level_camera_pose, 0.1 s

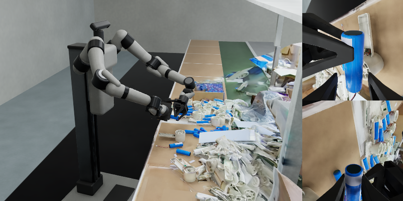R 101 705 1676, 35 61 71, 28 -79 54, 20. L 146 708 1663, -36 62 -70, 29 79 55, 42. Camera 823, 0 34 94, 100 0 0
R525676669535561571528421554020 L536677666464562430529579555042

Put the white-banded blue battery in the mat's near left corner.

R525676669535561571528421554010 L536677666465562430529578555041
